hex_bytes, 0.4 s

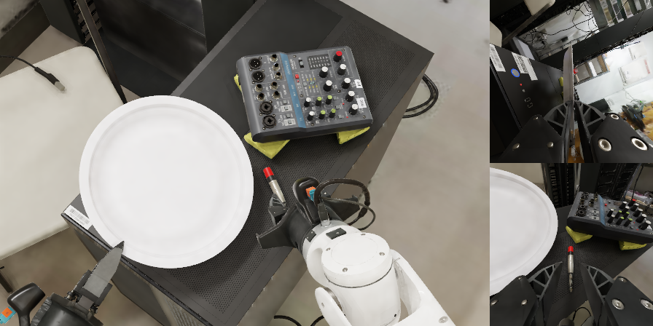R 65 853 347, -28 65 71, 92 -2 38, 28. L -174 810 249, 48 2 88, 33 -93 -16, 2. Camera 902, 0 90 43, 100 0 0

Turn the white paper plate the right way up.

800800800800800800A977365D58217FD7ED45FFFF
